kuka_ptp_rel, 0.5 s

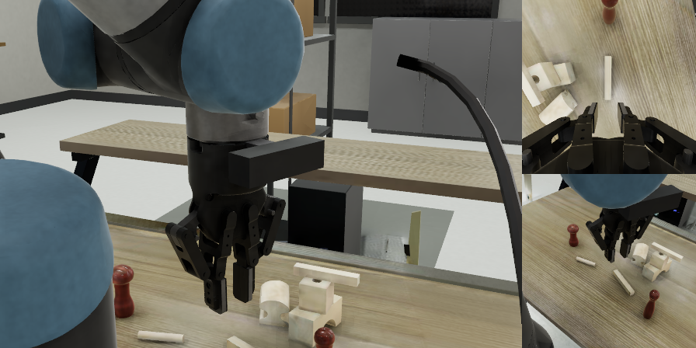R joints -209 -110 153 -133 -90 84, 275 1 66, 0 0 -100, -92 39 0, 26. Camera -213 -244 343, 88 38 -28, 40 -92 0

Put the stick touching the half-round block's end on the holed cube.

PTP_REL {A1 -0.09, A2 6.15, A3 2.35, A4 -8.48, A5 0.00, A6 -0.09}
GRIP(26.4)
